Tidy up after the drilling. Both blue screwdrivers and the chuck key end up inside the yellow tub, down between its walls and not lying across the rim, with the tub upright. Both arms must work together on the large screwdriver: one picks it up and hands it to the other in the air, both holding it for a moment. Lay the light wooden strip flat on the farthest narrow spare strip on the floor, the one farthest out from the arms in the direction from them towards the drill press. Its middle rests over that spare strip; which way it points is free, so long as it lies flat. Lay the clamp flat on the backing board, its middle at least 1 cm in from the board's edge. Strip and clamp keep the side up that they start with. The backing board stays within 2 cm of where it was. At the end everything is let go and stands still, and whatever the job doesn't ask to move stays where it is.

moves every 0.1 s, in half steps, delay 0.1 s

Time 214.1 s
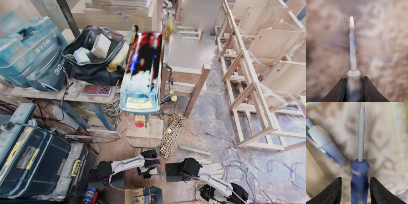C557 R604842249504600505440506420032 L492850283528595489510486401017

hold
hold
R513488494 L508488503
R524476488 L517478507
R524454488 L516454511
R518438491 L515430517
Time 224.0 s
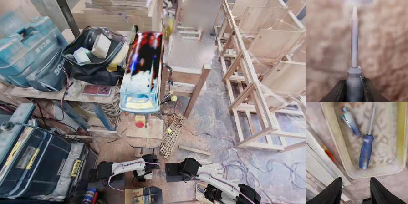C557 R604820251502599515449513415032 L478850277515598490499490400017

R472490532520480500500 L506424511496500497490
R463488538524478500500 L532408528496496487490
R458486543529476499500 L556404540494494479490
R465486536525478498500 L570424543496496475490
R464486540525476498500 L584426541496496475490
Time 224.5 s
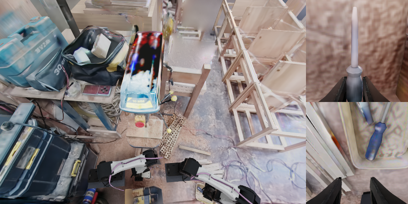C557 R600818256500596527459525412032 L474836279511598486504485401017

R459484546527474497500 L587426538496498479490
R450482554533470498500 L591424535495494483490
R443480559537470498500 L599428536495492485490
R440478562539468499500 L602438530495488485490
R439476566539466499500 L597442525494486489490
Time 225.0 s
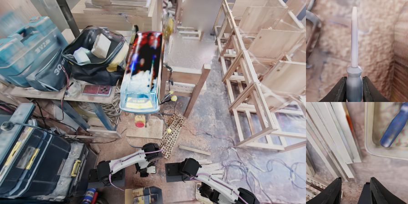C557 R592816264496590544475541413032 L490825284521596484506482402017

R439474566539466497500 L597448523494484491490
R442474565539468497500 L603450525494484491490
R443474559539470499505 L610452522493486493490
R447474556537472498505 L610454520493486495490
R452472550533474498500 L612458524492488499490
